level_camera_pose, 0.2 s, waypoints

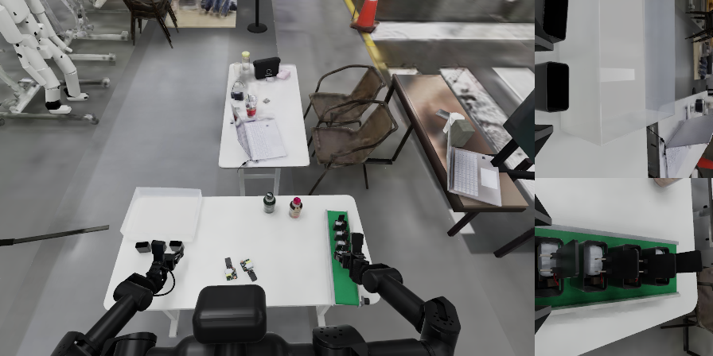R 380 1201 522, 3 78 62, 100 0 -6, 72. L -394 1229 554, 4 51 86, 100 0 -4, 70. Camera 1307, 2 78 62, 100 -3 0
R595800380503578562600500494072 L401807388504551586600500496070

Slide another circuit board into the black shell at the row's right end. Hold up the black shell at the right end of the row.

R594795376502578563600499498073
